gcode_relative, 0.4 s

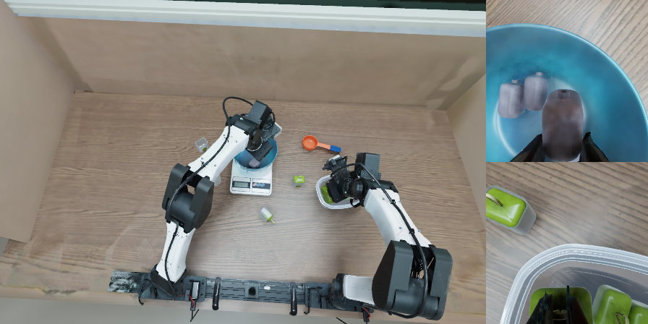R 335 -238 103, 42 27 -87, 50 -87 -3, 10. L 448 -2 119, 26 -27 -93, -70 -72 1, 21. Camera -18 32 928, 46 3 -89, 5 -100 0

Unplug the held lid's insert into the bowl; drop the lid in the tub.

T1 G91 G1 X7.5 Y-1.3 Z0.5 A-0.2 B-2.4 C0.2 S0.0
T2 G91 G1 X6.2 Y-3.4 Z-1.0 A-0.8 B-1.5 C0.0 S0.0
